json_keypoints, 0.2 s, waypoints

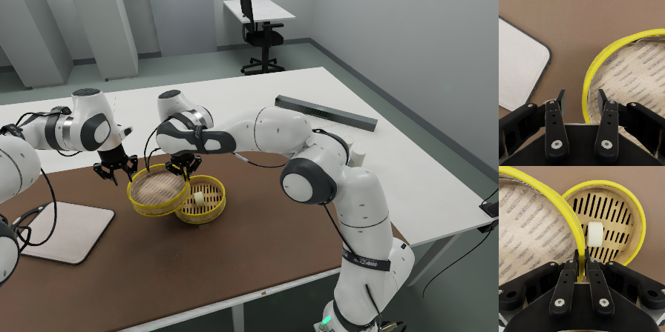R 554 12 167, 0 1 -100, 7 -100 -1, 10. L 559 229 206, 0 2 -100, 9 -100 -2, 45. Camera -213 -11 897, 71 -21 -68, -28 -96 0
{"right": {"points": [554.2, 11.0, 287.1, 552.7, 26.9, 167.2, 554.7, -3.1, 167.0]}, "left": {"points": [558.6, 226.8, 326.0, 562.2, 196.6, 205.4, 556.1, 261.5, 206.6]}}

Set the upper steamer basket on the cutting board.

{"right": {"points": [566.6, 13.9, 282.4, 566.0, 23.8, 162.4, 567.4, 3.9, 162.4]}, "left": {"points": [553.9, 227.2, 324.1, 555.8, 193.4, 204.3, 550.9, 259.0, 203.8]}}
